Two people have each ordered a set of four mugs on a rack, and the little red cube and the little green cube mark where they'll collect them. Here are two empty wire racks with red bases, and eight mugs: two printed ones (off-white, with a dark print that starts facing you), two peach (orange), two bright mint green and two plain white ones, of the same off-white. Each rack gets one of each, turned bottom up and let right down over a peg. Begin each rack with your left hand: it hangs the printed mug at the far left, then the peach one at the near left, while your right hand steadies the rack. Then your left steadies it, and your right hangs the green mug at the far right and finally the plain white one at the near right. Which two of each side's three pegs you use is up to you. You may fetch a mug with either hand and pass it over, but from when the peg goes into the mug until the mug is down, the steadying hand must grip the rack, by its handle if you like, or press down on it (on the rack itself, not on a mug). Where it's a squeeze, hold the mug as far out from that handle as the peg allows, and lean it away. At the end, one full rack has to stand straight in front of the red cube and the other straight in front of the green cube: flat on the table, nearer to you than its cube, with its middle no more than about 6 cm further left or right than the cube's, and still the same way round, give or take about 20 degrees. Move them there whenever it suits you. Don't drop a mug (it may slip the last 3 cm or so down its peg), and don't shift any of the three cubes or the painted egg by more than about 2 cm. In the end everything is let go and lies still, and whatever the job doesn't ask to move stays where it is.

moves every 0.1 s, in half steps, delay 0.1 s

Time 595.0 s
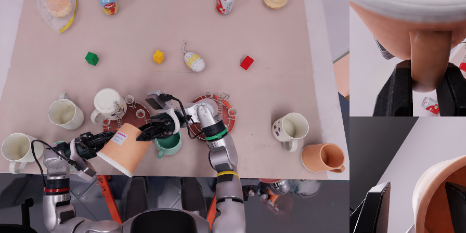C575 R477637270426452453439577517040e536662262 L465653275593476528533589469016e423676223

R507506507 L491498489
R513508514 L484498477
R515514520 L478496465
R518516523 L477494460
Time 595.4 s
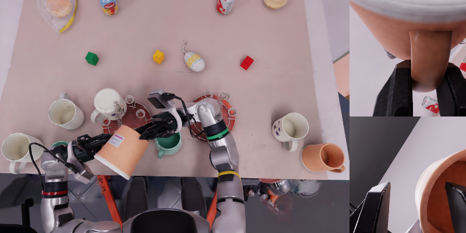C575 R479637271427451453438577517040e537661263 L463653273593475529534589468016e422675220

R511520537507516493467 L484488477493496500490
R505526549512530489467 L492480494484490501490
R502526557517538485481 L495480507476484503490
R501524559519540484500 L496486509475482505490
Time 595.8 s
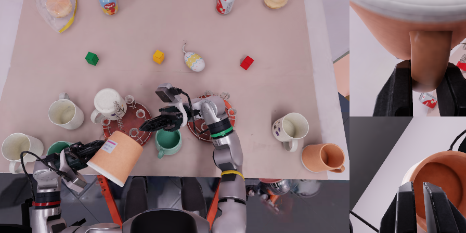C575 R481640277420456459444578526006e539659263 L460651269591477534535586464016e419671214

R502526560519540479500 L493488510477482506490
R504526561519538479500 L490488510478482507490
R507528561519536476500 L487488508480480508490
R506528558520536475500 L483484507482480505490
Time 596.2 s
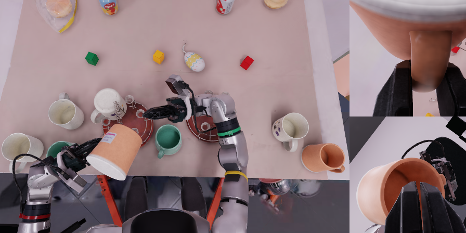C575 R482645287408470474461580546003e542658263 L459650271587487547537581454016e417664207

R507526556522534472500 L479480505482480505490
R508524552522532472500 L475478505481480504490
R509526550523528467500 L472482505478480500490
R509528547523526467500 L474484506479482495490
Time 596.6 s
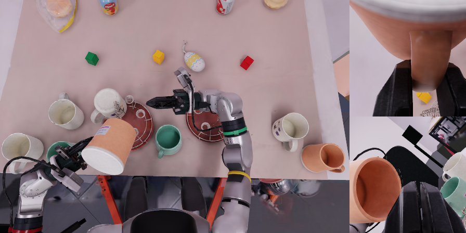C575 R483650297401488491485578561003e544656263 L455648272581497559541574447016e416657201

R510528546524524465500 L475492507477484494490
R512530545522524464500 L475496507477486494490
R513526541525522461500 L477502506476486493490
R514526536525520461500 L478506504476486493490
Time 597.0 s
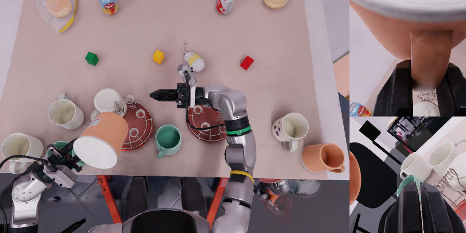C575 R485654303400506503506571570003e545653263 L452648273575502566549566442016e417654197

R517524536525518461500 L480510501474486492490
R517520536526516462500 L478512500474486492490
R517518539527516461500 L480514498474488492490
R518518537529516462500 L481514496476488493490
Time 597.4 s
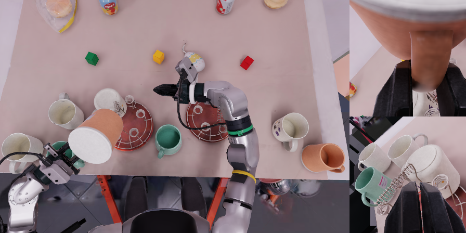C575 R487657309405527515528557577003e546650263 L448650273569510571557552437016e418652195

R514516536529514462500 L483518493474488492490
R509512533531512463500 L484518491474488492490
R492512526534506465500 L484520491473488493490
R474514516536498466500 L485520490475490495490
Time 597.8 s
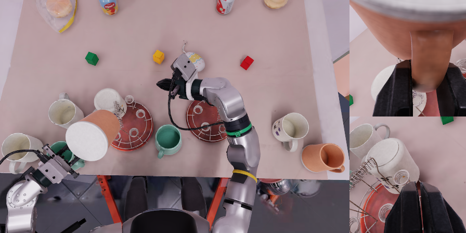C575 R489660315414543528545536582003e545647263 L446654273565519574565538433016e418650192

R451512500533488474500 L486518488477490494490
R437510486527482482500 L487516486479492495490
R436510480522482489500 L489514488483492496490
R436508473518480495500 L489514488483494496490
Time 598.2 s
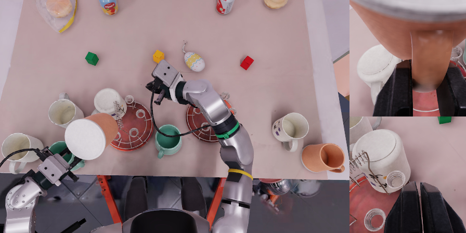C575 R480663313419551529541514590003e540647264 L444658270561529574570523433016e419647190

R437506468516480499500 L491514489483494496490
R436510463512478501500 L489514488482494497490
R457506475509486501500 L492508490488496499490
R458506473509486501500 L494508488488496499490
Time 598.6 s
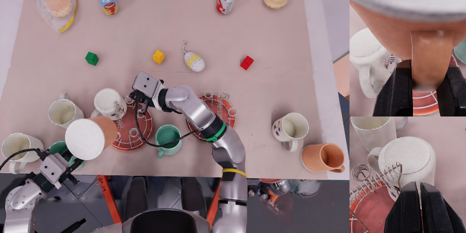C575 R469665307416550522530508595003e536649265 L444661269560535572573514433016e420646189

R451508466510482502500 L492510487487494498490
R442510457510480502500 L490514486485494497490
R459506471509486504500 L491508489490496498490
R475518487506492502500 L491506489491496499490
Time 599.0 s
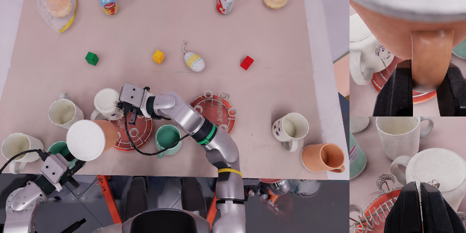C575 R459667299413547513517505598003e532652264 L444663267558541570575506434016e421645188

R484530499 L492506487491496499490
R486532503 L492506490493496500490
R489528505 L494504491494498498490
R491522506 L493502493
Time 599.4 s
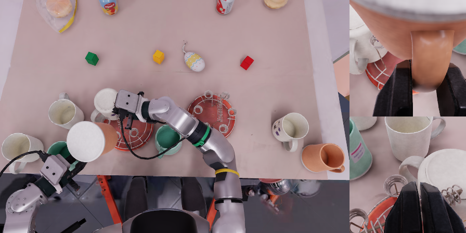C575 R455671297412546510514504599003e531655264 L444665265557544569576502436016e421644187

R494518505504500501500 L492502494496498499490
R495514507 L492502494
R497516505 L492502494497498501490
R498522503 L495500494497498501490
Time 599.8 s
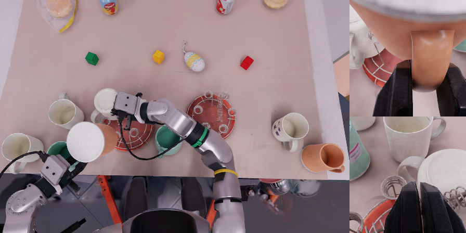C575 R454673297411545511514503599003e530657264 L443666264557545569577499436016e421643187

R498526503 L492502494
R501526503 L493500495
R503526502500502493500 L492498497
R505526503498502492500 L492498497
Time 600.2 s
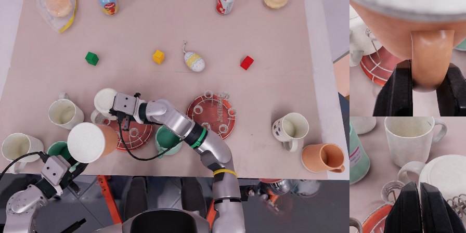C575 R453673297410542511513501599003e529658264 L444666264557546568577498437016e421643187

R506526502498502492500 L491498499
R508526503497502493500 L491498499
R508524503497504493500 L493496500
R508524503496504492500 L496498499
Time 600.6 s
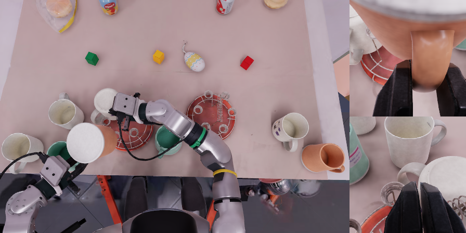C575 R452673297410542511512500599003e529658263 L443666263557546568578498437016e422643186

R508524503497504491500
R508524503496502492500
R508524503496502492500
R508524503496502492500
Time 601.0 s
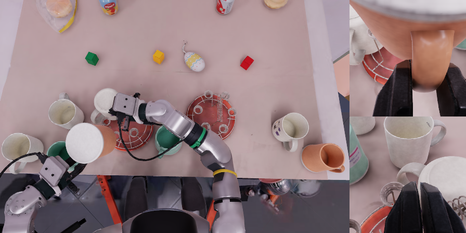C575 R452673297410542511512500599003e529658263 L443666263556546568578499437016e422643186

R508524503496504492500
R508524503497504491500
R508524503497504491500 L500506500
R508524503496502492500 L500512500
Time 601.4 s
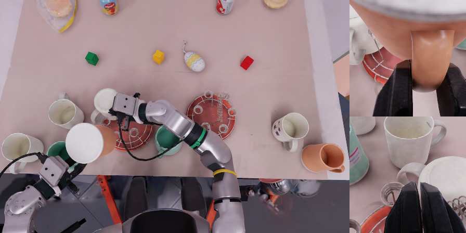C575 R452673297410542511513500599003e529658263 L443666263556546569578499437016e422643186

R508524503496502492500 L500516500
R508524503496502492500 L502516501
R508524503496504492500 L502514501
R508524503496504492500 L503514499501500498490
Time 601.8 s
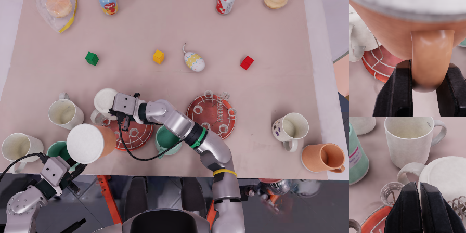C575 R452673297410542511512500599003e529658263 L442668263556547568578499437016e422644186

R508524503496504492500 L503514499
R508524503496502492500 L504516501
R508524503496502492500 L504516501501502498490
R508524503496504492500 L504516501
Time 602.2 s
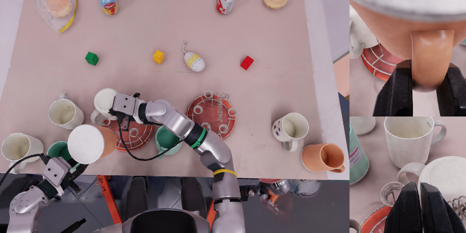C575 R452673297410542511512500599003e529658263 L442671263556546569578499438016e422645186

R508524503496504492500 L504516501
R508524503496504492500 L502514501
R508524503496502492500 L503512502501500498490
R508524503496502492500 L503514502
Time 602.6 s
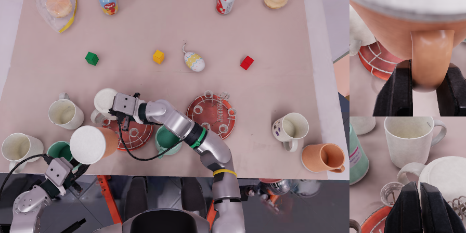C575 R452673297410542511512500599003e529658263 L442674263557546569578498437016e421646186

R508524503496504492500 L505516503
R508524503496504492500 L506516502501502498490
R508524503497504491500 L506516502
R508524503496502492500 L508516503
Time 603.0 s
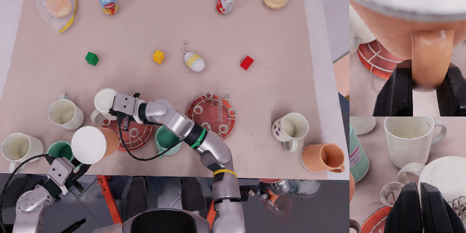C575 R452673297410542511512500599003e529658263 L442676264557545569578498437016e421647186

R508524503496502492500 L506514502501502498490
R508524503496504492500 L508514503
R508524503497504493500 L509512504
R508524503496504492500 L510514507
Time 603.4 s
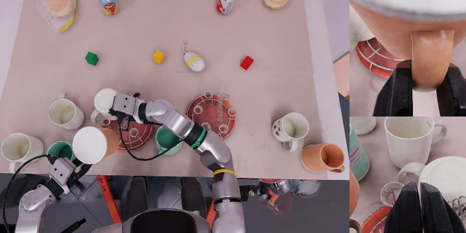C575 R452673297410542511512500599003e529658263 L442679264557544570578498438016e421648187

R508524503496502492500 L511514505
R508524503496502492500 L511514505
R508524503496502492500 L511514505
R508524503496504492500 L511512505
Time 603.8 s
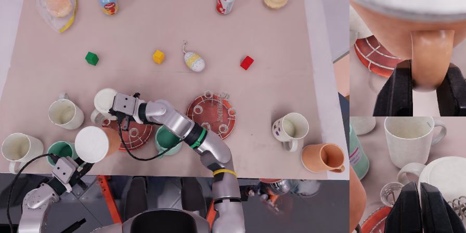C575 R452673297410542511512500599003e529658263 L443681265557544570578498438016e420649188

R508524503496504492500 L511512505
R508524503497504491500 L511514505499502502490
R508524503496502492500 L514514505498502503490
R508524503496502492500 L514514505495502504490
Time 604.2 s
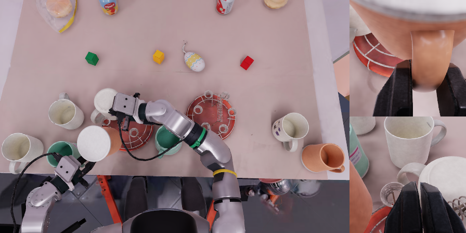C575 R452673297410542511512500599003e529658263 L443684266556545570578498438016e420650189

R508524503496504492500 L514514505495504504490
R509524504497504491500 L514516505496504502490
R508524503496502492500 L512512504496504502490
R508524503496502492500 L510514502495502504490
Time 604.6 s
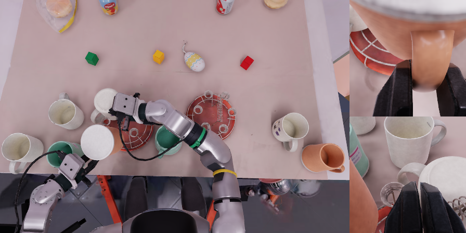C575 R452673297410542511512500599003e529658263 L444687267555548568578498438016e419650191

R508524503497504493500 L510514502495502504490
R509524504498504492500 L510516502494502505490
R508524503497504491500 L512514501495504507490
R509524504496502492500 L512514501495504507490
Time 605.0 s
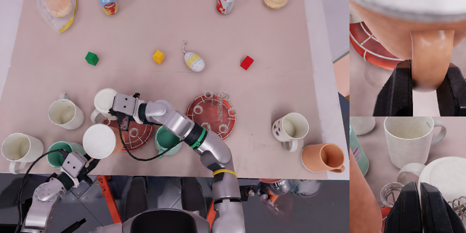C575 R452673297410542511513500599003e529658263 L444689267554551567579498438016e418649192

R509524504496502492500 L512514501494504505490
R508524503496502492500 L512514501494504505490
R509524504496504492500 L510514500494504505490
R509524504497504491500 L508514498493504507490
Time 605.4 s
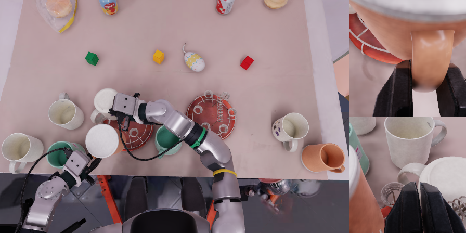C575 R452673297410542511512500599003e529658263 L444692267552556564579499438016e418648195

R508524503497504491500 L507514497492504509490
R508524503496504492500 L507514497492502509490
R508524503496502492500 L505514496492502509490
R508524503496502492500 L505514496490502510490
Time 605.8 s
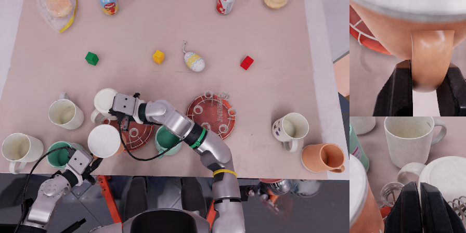C575 R452673297410542511512500599003e529658263 L444695267549562561579499438016e417647196

R509524504496504492500 L506510499493504507490
R508524503497504493500 L506510499494502505490
R508524503497504493500 L506510499495502504490
R508524503496502492500 L504514498495502504490
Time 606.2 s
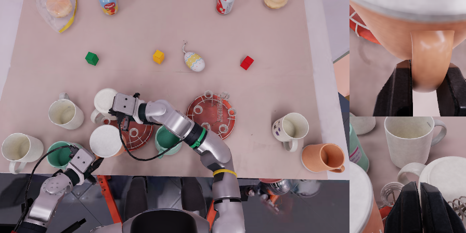C575 R452673297410542511512500599003e529658263 L444697266546567558578501438016e417646198

R509524504496502492500 L507516497495502504490
R509524504496502492500 L506516499495502504490
R509524504496504492500 L506514499495502504490
R509524504496504492500 L504510498
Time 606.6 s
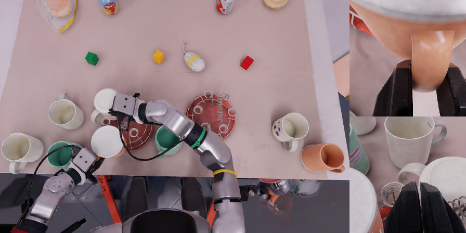C575 R452673297410542511512500599003e529658263 L444699266544570556578500438016e416646200

R509524504496504492500 L502510497
R508524503496504492500 L502510494
R508524503496504492500 L502508494
R508524503496502492500 L500500500500500500490
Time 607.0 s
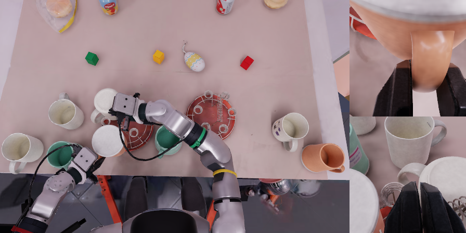C575 R452673297410542511512500599003e529658263 L444700267545569556578501437016e416645201

R508524503496502492500
R509524504496504492500
R509524504497504491500
R508524503497504491500
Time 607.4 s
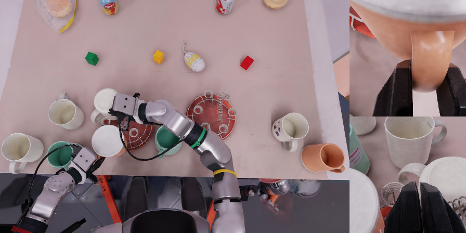C575 R452673297410542511512500599003e529658263 L444700267545569556578500438016e416646200

R508524503496502492500 L500500500500500500518
R508524503496502492500 L500500500500500500518
R509524504496504492500 L501502498500500500514
R509524504497504493500
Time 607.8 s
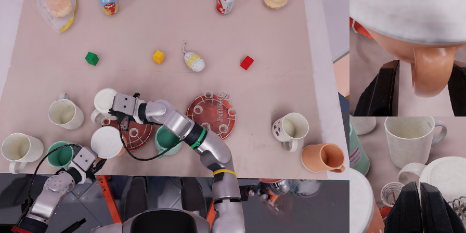C575 R452673297410542511512500599003e529658263 L444699267545569557578501438032e416646200

R509524504497504493500
R509524504496502492500
R509524504496504492500
R509524504496504492500
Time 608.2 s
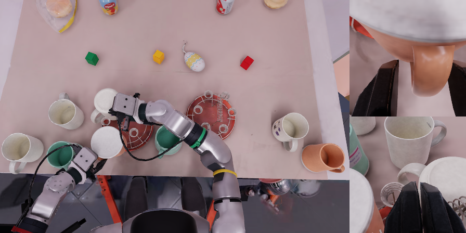C575 R452673297410542511512500599003e529658263 L444700267545569557578500438033e416646200

R509524504497504491500
R508524503496502492500 L495484494
R508524503496502492500 L491470489
R508492498498502496500 L479448481
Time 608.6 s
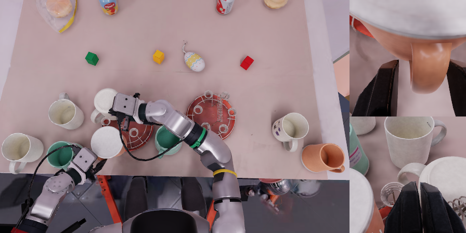C575 R452673297410542511512500599003e530658263 L444698266545569557579500438033e417646199

R507462493499500502500 L474434475
R515450496510500500500 L478428490513502492500
R518440505523500499500 L490426508526504484500
R521458512532500493500 L501436520533504477500
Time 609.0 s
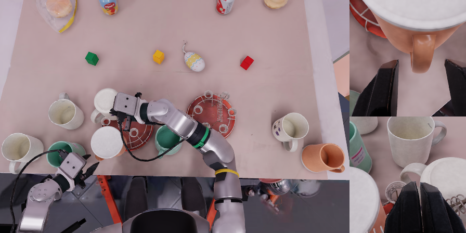C575 R455669296411544512512498599003e531656264 L440688263547565559578500438033e419646191

R519474518537500489500 L506444523535504473500
R521484522541500487500 L513454524534508472500
R522486520542498485500 L517460521534508472500
R527488521542498485500 L522464520531512473500
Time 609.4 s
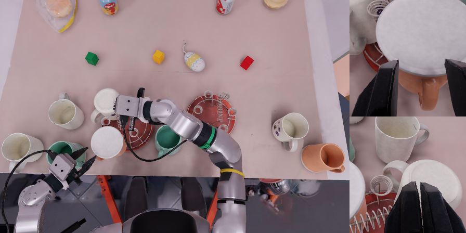C575 R458665298413546519510478597003e535653264 L442678267558543570576503435033e420652190

R530490521542498485500 L525466520531514473500
R537496523541500487540 L535470524528518473507
R542500524542500488540 L543472525527522472507
R556510522542500492537 L558478528519528476500
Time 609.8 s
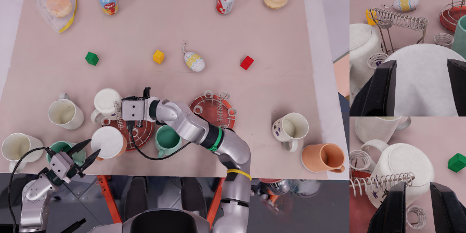C575 R464665301417548529506456590027e541651264 L447671272569518570570506429037e419659194

R563516517542500495518 L567480530514532483500
R545510512533500498507 L550490520507524490500
R539510496527496504500 L545496516501520496500
R547520484522496510500 L549496517497520501500
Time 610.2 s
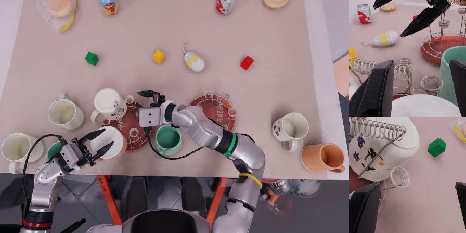C575 R475669303419545538504440580054e551655260 L457667277581504559558508419039e417663204

R554522482522498510500 L551492518497522501500
R541512465517494517500 L546498518494518505500
R536506455511494522500 L546502518492518509500
R535504453508494523500 L543502515492516512500
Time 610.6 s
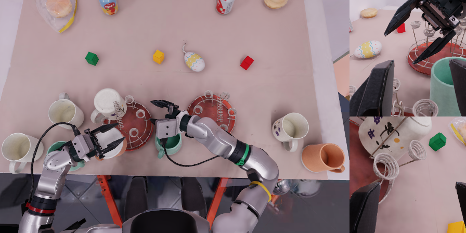C575 R484677298416537539507436576054e561661253 L466665281588505548547510412039e416663213

R526494448502498528500 L543506518489514519500
R525490442496502531500 L545508519488514528500
R521484442489506534500 L543514522486512534500
R516476448486506534500e526518448 L537524521482508536500
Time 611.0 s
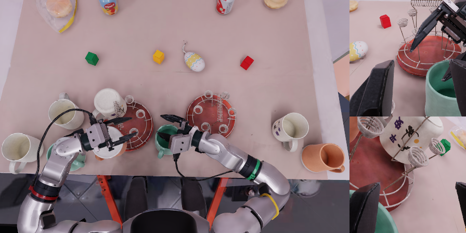C575 R490680287411525539518441579054e569665243 L475663284591517538536512408039e417660224

R513474460483510532500e519516455 L533532523480504540500
R515476471481514531500 L532534520480504540500
R516478477481516528500 L532540517477506540500
R516482480479518527500 L530544516476506542500
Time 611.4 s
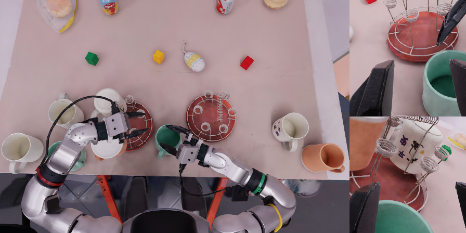C575 R493677280410514542533457584054e573668234 L484666288587540530527512404039e421655236

R516482484478518524500 L528544512476506545500
R515484489477518523500 L526544508478504543500
R511490495485512514500 L511532505485500529500
R511494498485514511500 L507528505488500528500
